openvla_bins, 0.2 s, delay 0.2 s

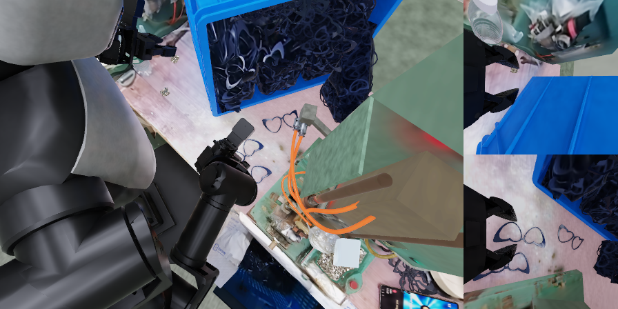R 20 6 864, 28 -3 96, 72 66 -19, 65. L -218 -376 844, 41 -38 83, 83 54 -16, 55. Camera 858, 0 -27 -96

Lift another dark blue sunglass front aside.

128 128 129 128 128 128 145 123 129 151 119 113 91 139
